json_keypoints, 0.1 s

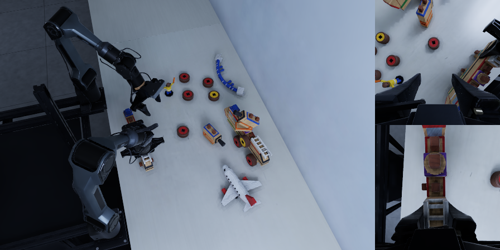R 167 -45 61, -4 25 -97, 99 14 -1, 31. L 243 111 130, 31 -24 -92, -70 -71 -5, 72. Camera 180 -662 1129, 15 54 -83, 97 -26 0
{"right": {"points": [172.1, -75.0, 177.1, 141.5, -48.4, 61.3, 192.3, -41.5, 60.8]}, "left": {"points": [206.1, 139.6, 240.8, 211.2, 78.5, 127.8, 275.7, 144.1, 132.8]}}

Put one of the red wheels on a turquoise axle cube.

{"right": {"points": [176.7, -81.8, 206.9, 156.2, -50.4, 91.3, 194.3, -46.6, 91.9]}, "left": {"points": [260.1, 113.6, 229.3, 267.7, 56.5, 114.2, 324.8, 129.2, 119.2]}}
